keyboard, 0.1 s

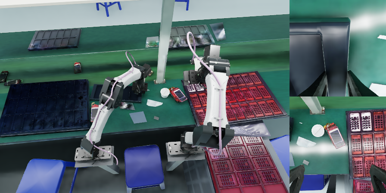R 247 622 483, -5 89 46, 100 1 9, 90. L -41 914 590, -1 100 0, 100 1 -7, 26. Camera 938, -1 85 53, 100 1 0

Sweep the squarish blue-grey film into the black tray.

L> r1 x26
